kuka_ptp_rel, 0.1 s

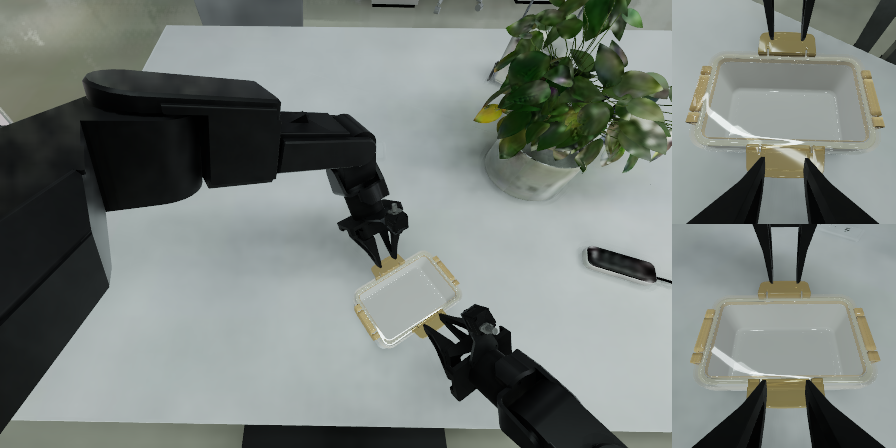R joints 12 48 64 -124 -20 -38 18, 312 -134 99, 69 42 -59, 52 -86 0, 30. L joints 65 -4 -101 61 -6 -67 37, 433 -61 92, -62 -38 -68, -52 86 0, 30. Torso joints 40. Base. Camera 221 27 593, 49 0 -87, 1 -100 0

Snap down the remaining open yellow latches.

R: PTP_REL {A1 0.00, A2 0.00, A3 0.06, A4 0.29, A5 0.00, A6 0.00, A7 0.10}
R: GRIP(30.3)
L: PTP_REL {A1 0.00, A2 0.03, A3 -0.03, A4 -0.05, A5 -0.08, A6 0.13, A7 -0.59}
